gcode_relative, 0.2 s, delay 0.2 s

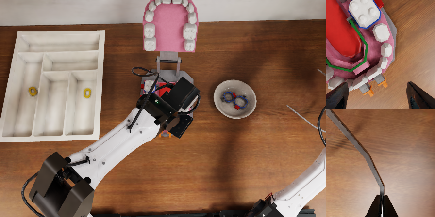R 343 -591 138, 4 -4 -100, 13 -99 4, 3. L 298 -18 138, 28 -18 -94, -62 -78 -3, 60. Camera 32 30 906, 36 -2 -93, -3 -100 1

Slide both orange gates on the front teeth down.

T1 G91 G1 X0.0 Y0.0 Z0.0 A0.0 B0.0 C0.0 S0.0
T2 G91 G1 X-8.5 Y3.0 Z-29.7 A-3.0 B-3.4 C9.7 S82.3
